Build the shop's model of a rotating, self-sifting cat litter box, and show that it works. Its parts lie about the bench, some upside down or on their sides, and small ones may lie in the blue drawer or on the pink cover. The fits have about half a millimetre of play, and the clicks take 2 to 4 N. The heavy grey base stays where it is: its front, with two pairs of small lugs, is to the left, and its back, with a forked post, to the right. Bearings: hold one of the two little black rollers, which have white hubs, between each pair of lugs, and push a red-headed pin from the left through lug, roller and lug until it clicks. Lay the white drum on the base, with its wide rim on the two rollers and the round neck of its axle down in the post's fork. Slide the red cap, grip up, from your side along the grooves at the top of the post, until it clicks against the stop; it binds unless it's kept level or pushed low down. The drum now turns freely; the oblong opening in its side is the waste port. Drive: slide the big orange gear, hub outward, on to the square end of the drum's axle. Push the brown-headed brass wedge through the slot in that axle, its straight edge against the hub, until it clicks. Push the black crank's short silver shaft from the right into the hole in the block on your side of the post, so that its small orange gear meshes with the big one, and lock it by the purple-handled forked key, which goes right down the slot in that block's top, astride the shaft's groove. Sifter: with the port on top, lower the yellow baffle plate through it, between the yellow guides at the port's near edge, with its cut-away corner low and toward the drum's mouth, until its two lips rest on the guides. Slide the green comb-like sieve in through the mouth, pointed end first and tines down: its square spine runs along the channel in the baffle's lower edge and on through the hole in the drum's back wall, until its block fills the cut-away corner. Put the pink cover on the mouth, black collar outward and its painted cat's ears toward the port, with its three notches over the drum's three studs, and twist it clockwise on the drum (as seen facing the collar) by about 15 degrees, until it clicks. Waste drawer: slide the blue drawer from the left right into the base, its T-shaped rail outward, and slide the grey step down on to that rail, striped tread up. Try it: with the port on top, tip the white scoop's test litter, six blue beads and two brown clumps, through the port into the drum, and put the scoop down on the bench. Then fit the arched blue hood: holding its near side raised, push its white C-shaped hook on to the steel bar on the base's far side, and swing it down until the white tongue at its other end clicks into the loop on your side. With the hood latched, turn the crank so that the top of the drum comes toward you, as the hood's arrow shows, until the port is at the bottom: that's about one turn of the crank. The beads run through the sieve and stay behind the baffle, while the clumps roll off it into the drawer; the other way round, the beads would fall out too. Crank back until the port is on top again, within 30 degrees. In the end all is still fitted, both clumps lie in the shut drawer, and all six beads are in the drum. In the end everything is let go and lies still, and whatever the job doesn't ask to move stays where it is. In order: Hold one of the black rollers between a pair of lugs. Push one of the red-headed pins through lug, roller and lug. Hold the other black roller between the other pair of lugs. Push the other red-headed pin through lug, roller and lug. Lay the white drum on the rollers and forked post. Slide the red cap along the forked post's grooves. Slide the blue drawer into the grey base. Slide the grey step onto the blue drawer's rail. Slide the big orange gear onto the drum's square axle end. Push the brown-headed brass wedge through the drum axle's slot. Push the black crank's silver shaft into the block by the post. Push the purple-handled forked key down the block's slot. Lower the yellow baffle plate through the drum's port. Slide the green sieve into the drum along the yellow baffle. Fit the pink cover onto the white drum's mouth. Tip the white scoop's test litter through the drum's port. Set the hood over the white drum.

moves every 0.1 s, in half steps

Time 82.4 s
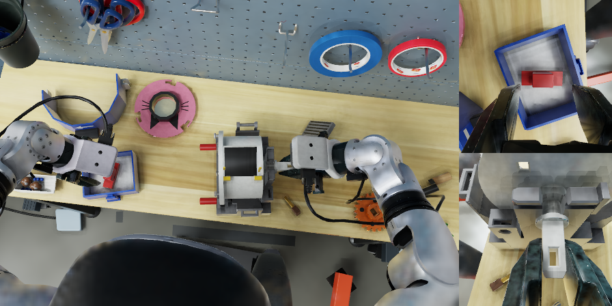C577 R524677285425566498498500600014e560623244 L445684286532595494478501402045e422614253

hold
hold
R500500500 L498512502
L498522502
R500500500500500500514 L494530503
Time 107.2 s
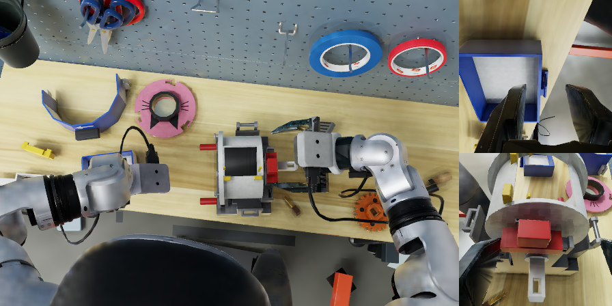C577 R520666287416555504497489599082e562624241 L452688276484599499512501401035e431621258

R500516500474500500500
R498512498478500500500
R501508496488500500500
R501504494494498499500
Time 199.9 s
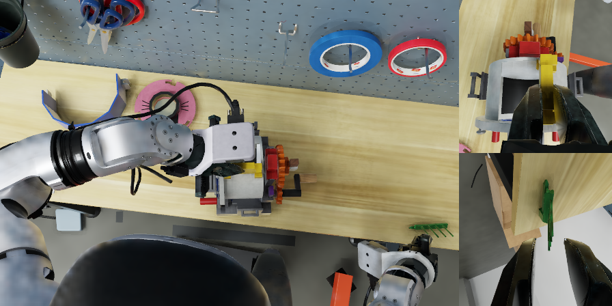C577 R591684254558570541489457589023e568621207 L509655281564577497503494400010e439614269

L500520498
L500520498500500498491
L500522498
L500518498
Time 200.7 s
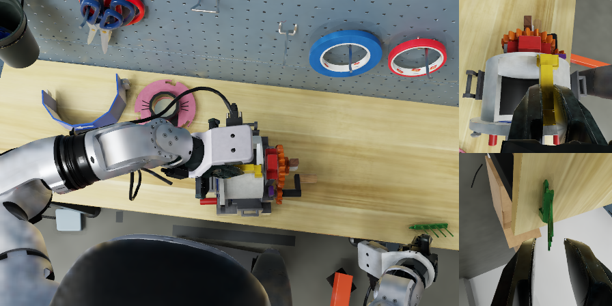C577 R591684254558570541489457589023e568621207 L509658281565576497503494400010e439615268

L500508498
L499506496
L501504496
L500500500
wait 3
R507508507 L500500500500500500514
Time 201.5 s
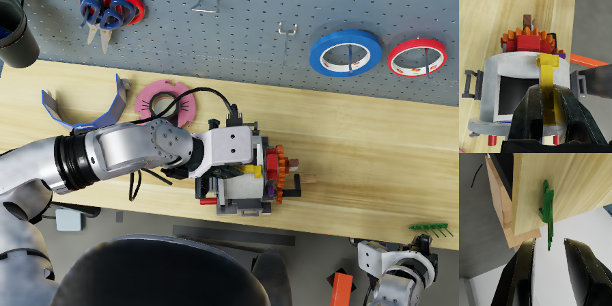C577 R591684254558570541489456589023e568621207 L509658281564576497502494400011e439616268

R514518512 L500500500500500500514
R518524513 L500500500500500500510
R518526511
R520526513 L496490501
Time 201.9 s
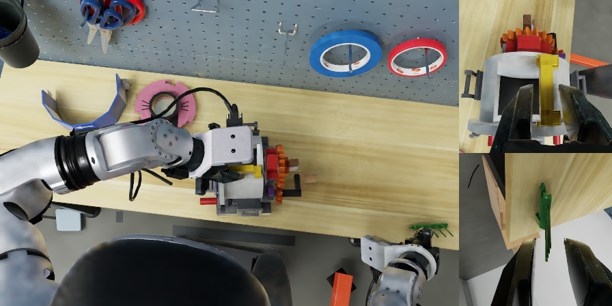C577 R593687257558570542488456589023e567624209 L508658281564576497502494400022e439615268

R522528513 L490480502
R515520506 L492482501
R515518504 L494478501
R513516506 L496480499
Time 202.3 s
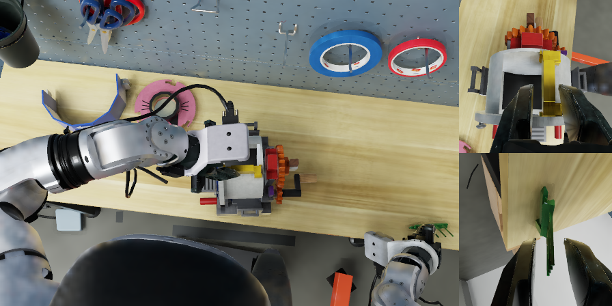C577 R596690259558570542488456589023e566626212 L507656282564577498503495400022e438614268

R513516508 L496478499
R513514504 L496482499
R511512502 L494482501
R509510503 L494480501
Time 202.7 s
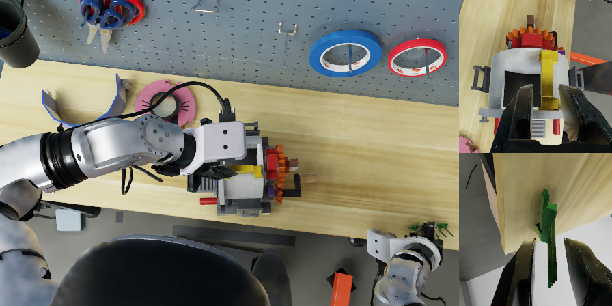C577 R598693260558570542488457589023e565627213 L506654282564577498503495400022e437613268

R507508503 L494478501
R505508503 L496480501
R502506502 L498486500
L500490500
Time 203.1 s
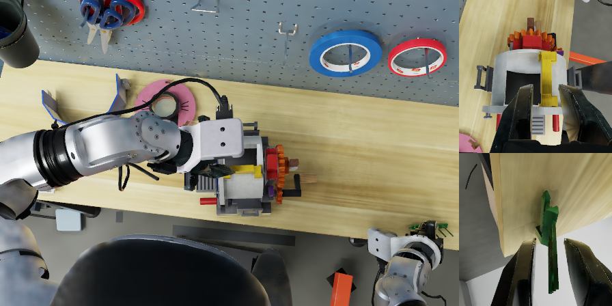C577 R598693260558570542488457589023e564628214 L505652282564577498503495400022e436612268

R502502500500502500476 L500494500
R500502500500502500476 L500494500
R500502500500502502490 L500496500
hold
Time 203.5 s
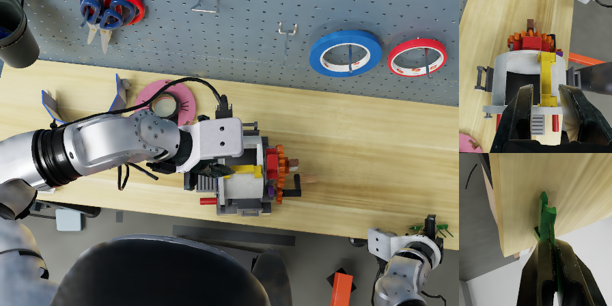C577 R599694261558570542489456589002e564628214 L505651282564577498503495400022e436612268

hold
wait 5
R500486500 L510494509492498489500
R500472500 L519490517484494476500
R481454509499510520498 L536482533473488458500
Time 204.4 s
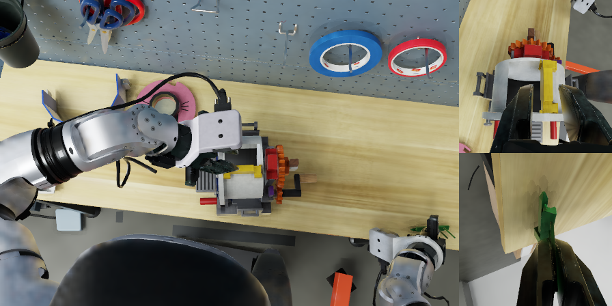C577 R598691260557572540491457590002e566625213 L507650283571570494504487401022e436613268

R464444518500520540498 L545478539465484447500
R444446529500528565498 L550472549460482442500
R427454536501532579498 L549470551458482440500
R421456539501534583498 L542474548463484447500
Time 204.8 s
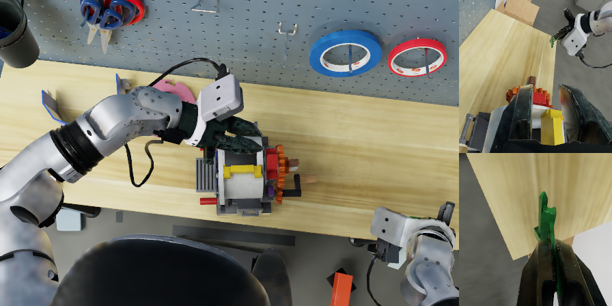C577 R590683264533589530522461590002e571617213 L517645290591540488504462407022e441619267

R421454539501536583498 L533478543468484454500
R425452538499536583498 L521486529476488467500
R430448542501536583498 L513492520484492476500
R433448539499536583498 L506498509490496487500
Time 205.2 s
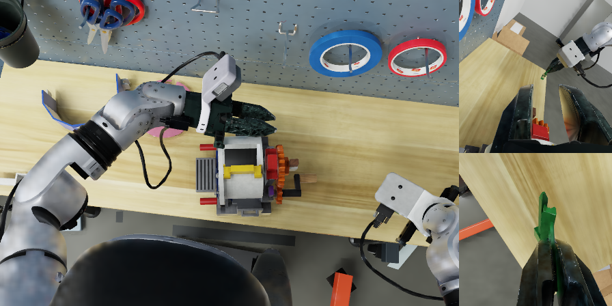C577 R577676269493596526556482581002e572615216 L521642296597520491502450413022e447622267

R433450537499538583498 L504500501495500495500
R431448538499538583498
R433448537497538584498 L503500495
R435446537497538584498 L505500495
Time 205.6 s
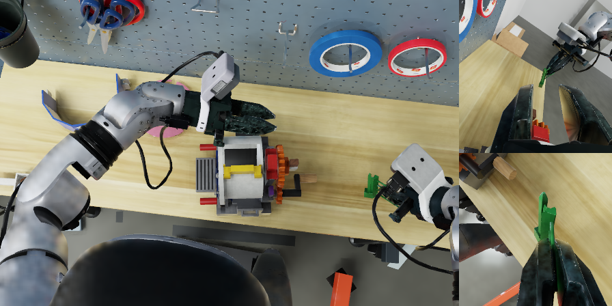C577 R564668276453583531573517566002e571618220 L521642296598519491502449414022e447622267

R435446535497538584498 L505500495
R435446535497538584498 L504500497
R435442537497536584498
R437442539499536583498
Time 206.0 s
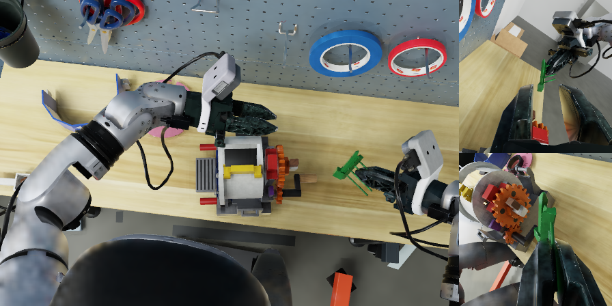C577 R552660282427553543568555549002e567624223 L521642296598519490501449414022e448623267

R437440537499536583498
R439440538499536583498
R441438538499536583498e460542502
R451448532511532581498e451544496
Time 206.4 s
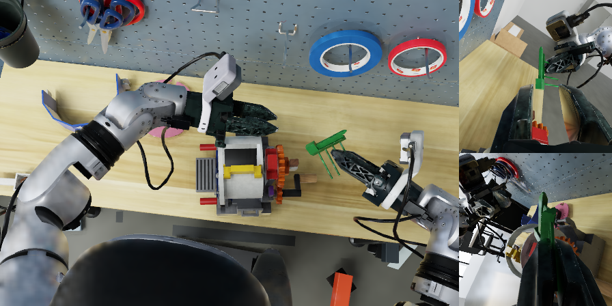C577 R540652288422514561542584534002e560632224 L521642296598519490501449414022e448623267

R458456527525528581498
R471470523531524568498
R483476517534522557498
R489482510527516540498
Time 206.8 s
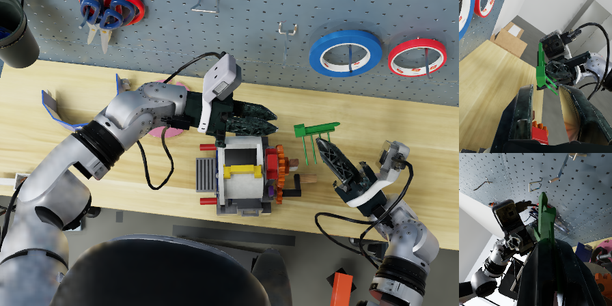C577 R534649292435475571513589543002e551639224 L521642296598519490501449414022e448623267

R491484508521510529498
R495486505512504514498
R494488503507500507498
R494488501505498503498
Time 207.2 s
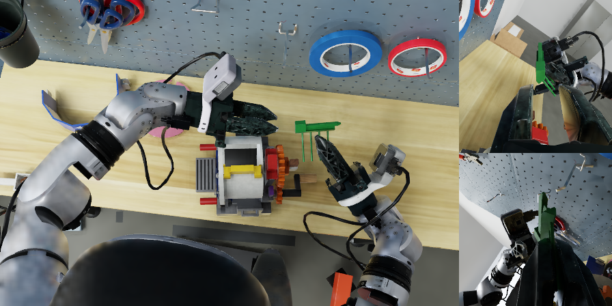C577 R534648293440466572508588547002e548640224 L521642296598519490501449414022e448623267

R494488501505498503498
R492488501505498503498
R492488501505498503498
R494490501
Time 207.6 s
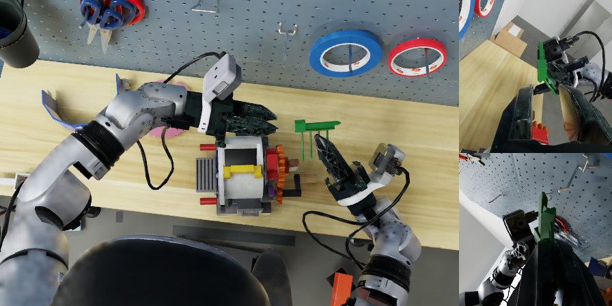C577 R534647293440465572507587548002e548640224 L521642296598519490501449414022e448623267

R496494501
R496496501
hold
hold
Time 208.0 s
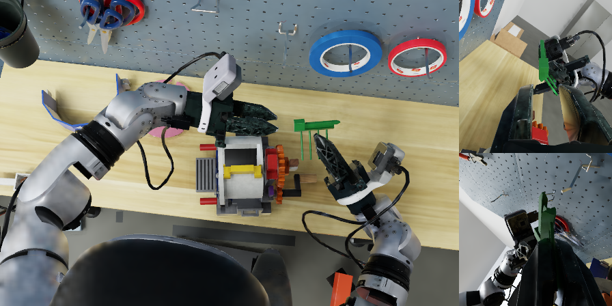C577 R533647293440464571506587549002e548640225 L521642296598519490501449414022e448623267

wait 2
L514502498
L524504498500502502500
L526508500
L520510501
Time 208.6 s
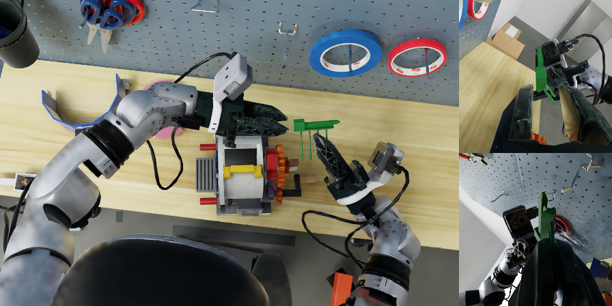C577 R533647293440464571506587549002e548640225 L525642295598518489500448415022e451623268

L516512501
L514510500
L514510500
L514510500
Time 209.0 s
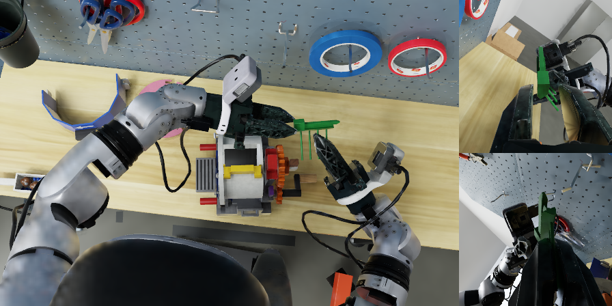C577 R533647293440464571506587549002e548640225 L528643295598518489500448415022e454623268

L514508500
L510508500
L504506501
L500506500
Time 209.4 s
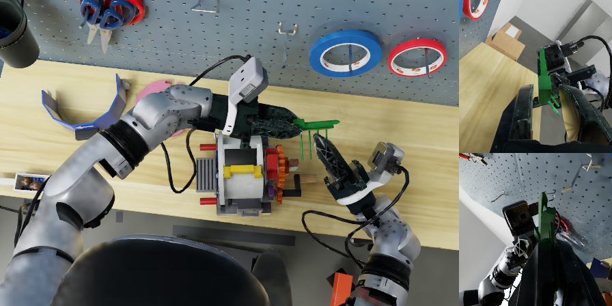C577 R533647293440464571506587549002e548640225 L530643295598518489500448415022e455623268

L500506500501500504478
L500506500501500504478
L500504498500500502490
L500504498500502502491
L500504498500502502491
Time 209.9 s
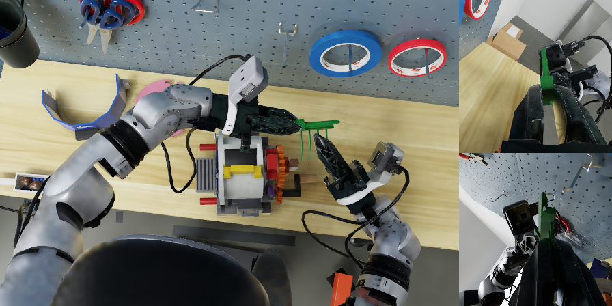C577 R533647293440463571506587549002e548640225 L530643295598518489501448415009e455623268

L500504498
L500504498
L500504498
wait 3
R500500500500500500514
R500500500500500500513
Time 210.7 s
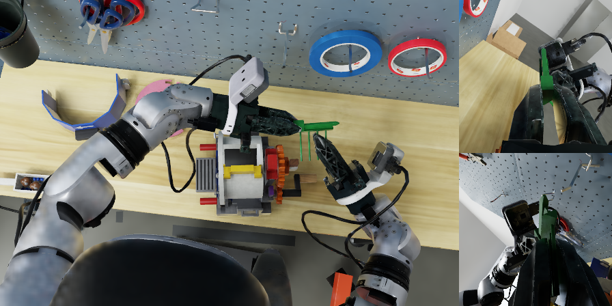C577 R533647293440464571506587549009e548640225 L530644295597520488501448415009e455623268

R500498500502500500508
L501492504
L501494504
L499494504
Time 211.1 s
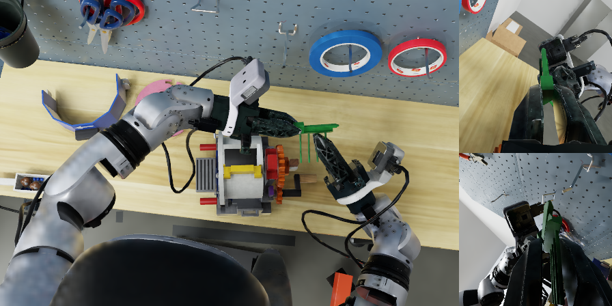C577 R533646293440463571506587550013e548640225 L530644294597521488501448415009e456623268

R509506490 L499496504
R513510482
R517514479
R512512486
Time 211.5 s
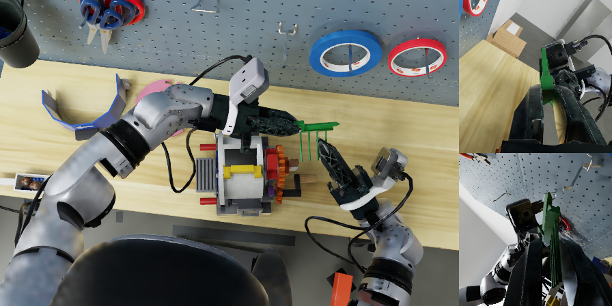C577 R535647291440463571506586550013e549640224 L530644295597520489501448414009e455623268

R511510490
R512510488
R514510486
R514510486
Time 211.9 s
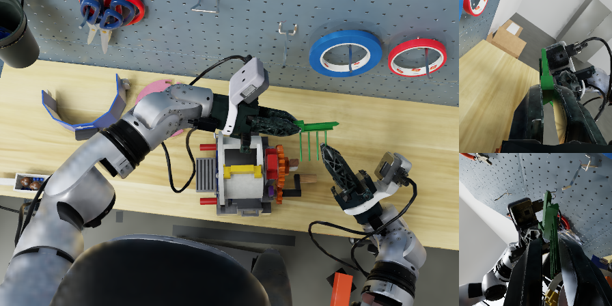C577 R537648289440462571506586551013e549640223 L530644295597520489501448414009e455623268

R512510486
R510510488
R507508493
R506506497
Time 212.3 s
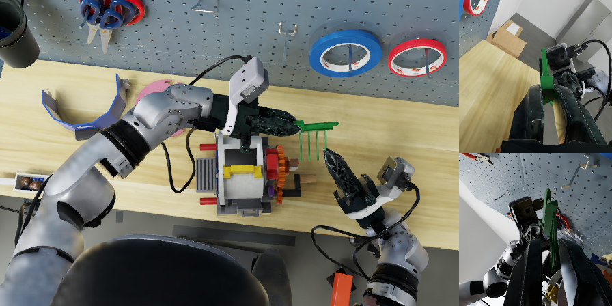C577 R538649287440462571505586551013e550639222 L530644295597520489501448414009e455623268

R504506497
R504504497
R504502497
R502502500
